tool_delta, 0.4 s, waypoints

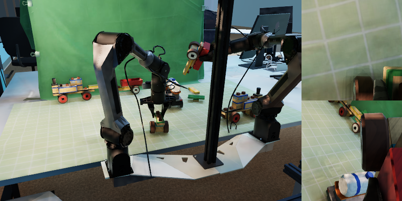R 238 205 1108, -85 33 41, 24 -45 86, 52. L 30 424 941, 1 97 26, 99 -4 11, 31. Camera 499, 0 36 93, 100 0 0

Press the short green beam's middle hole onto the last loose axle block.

R500500500500500500488 L500499505501500499488
